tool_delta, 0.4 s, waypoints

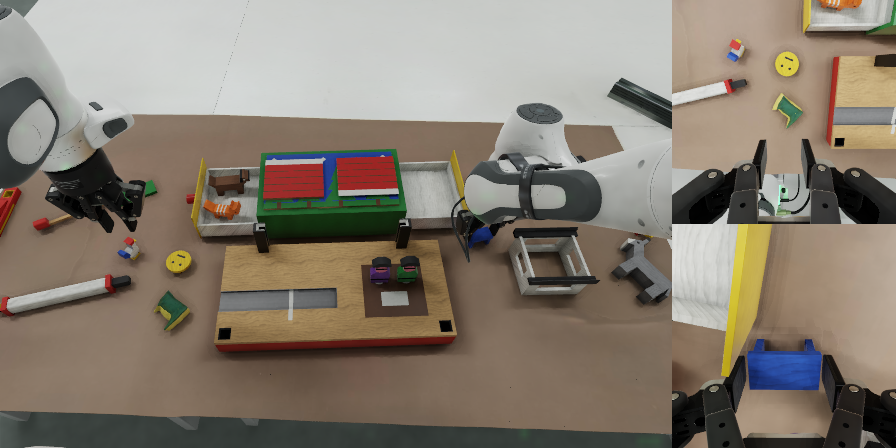R 321 798 531, 0 100 0, 97 0 26, 61. L -344 563 394, 0 100 0, 100 0 3, 34. Camera 827, 0 82 57, 100 0 0

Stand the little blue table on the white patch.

R500500500500500500450 L500500500500500500499
